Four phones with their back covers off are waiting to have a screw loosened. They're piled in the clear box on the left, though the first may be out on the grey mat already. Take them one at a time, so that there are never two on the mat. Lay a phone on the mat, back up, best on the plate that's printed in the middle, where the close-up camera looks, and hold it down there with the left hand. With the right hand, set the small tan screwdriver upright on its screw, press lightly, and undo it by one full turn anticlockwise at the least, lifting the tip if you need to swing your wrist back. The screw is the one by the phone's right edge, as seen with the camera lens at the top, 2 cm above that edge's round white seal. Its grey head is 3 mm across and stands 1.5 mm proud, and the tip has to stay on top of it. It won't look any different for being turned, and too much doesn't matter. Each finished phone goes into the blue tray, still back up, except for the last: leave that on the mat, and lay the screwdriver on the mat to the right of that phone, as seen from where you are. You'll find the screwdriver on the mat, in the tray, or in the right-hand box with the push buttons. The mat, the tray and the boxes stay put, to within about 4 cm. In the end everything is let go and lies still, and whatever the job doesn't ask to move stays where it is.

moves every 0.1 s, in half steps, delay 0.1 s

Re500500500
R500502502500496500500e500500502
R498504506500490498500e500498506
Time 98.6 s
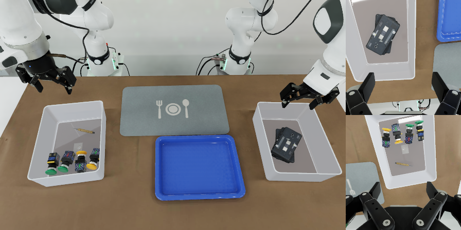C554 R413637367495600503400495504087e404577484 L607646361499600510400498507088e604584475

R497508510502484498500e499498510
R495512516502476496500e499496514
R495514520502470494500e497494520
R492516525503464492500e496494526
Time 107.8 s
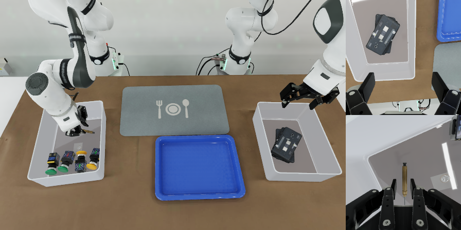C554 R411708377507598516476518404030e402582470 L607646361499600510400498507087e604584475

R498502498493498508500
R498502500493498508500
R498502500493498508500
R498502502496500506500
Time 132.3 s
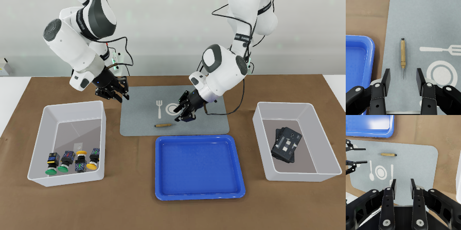C554 R459672390542591504410542491030e405575498 L508696388444583496492499600036e587583482

L501546492506498420493
L505548490506498420500
L507548486505498434500
L507544482502498448500
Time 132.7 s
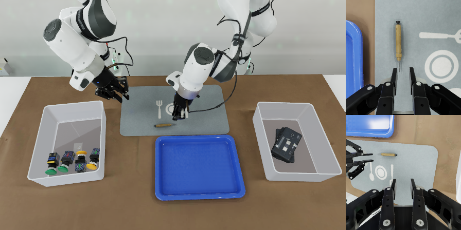C554 R459672390542591504410542491030e405575498 L507703390485599500492499600022e579587479

L509544483501498466500
L515542483500496476500
L517536485499496484500
L519528489499498488500
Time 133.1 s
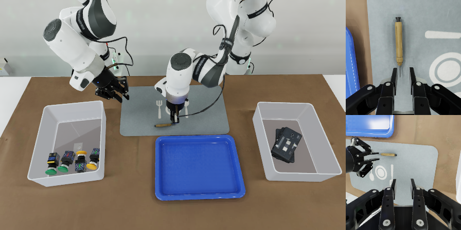C554 R459672390542591504410542491030e405575498 L507710388496600501491499600022e572591476

L517516491499498492500
L515506493499498492500
L513500493496498494500
L513498493496498494500
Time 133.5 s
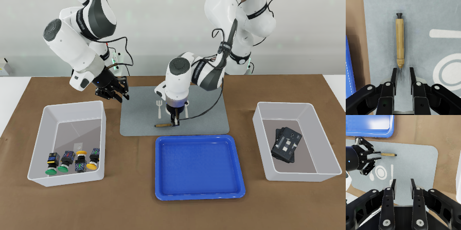C554 R459672390542591504410542491030e405575498 L507712388497600502491498600022e571593474

L513498493496498494500
L513498493496498494500
L510498495498498494500
L506498496
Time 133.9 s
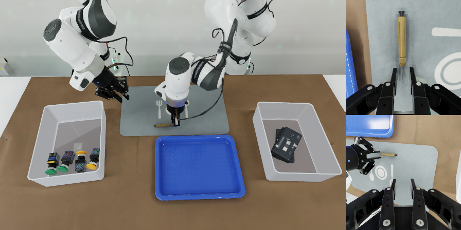C554 R459672390542591504410542491030e405575498 L508712387499600500491500600022e571593474

L504498500
hold
hold
hold
